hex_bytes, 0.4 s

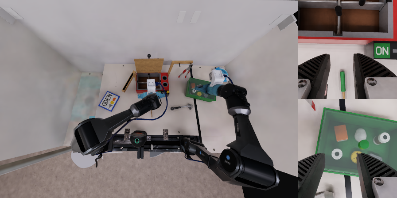R 365 546 239, 9 88 47, 100 -6 -8, 45. L 20 597 212, 0 88 47, 100 -2 4, 32. Camera 691, 1 96 28, 100 -1 0

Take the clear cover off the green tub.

82F9278BD83B73A81484267981D81F8107617D2A9E
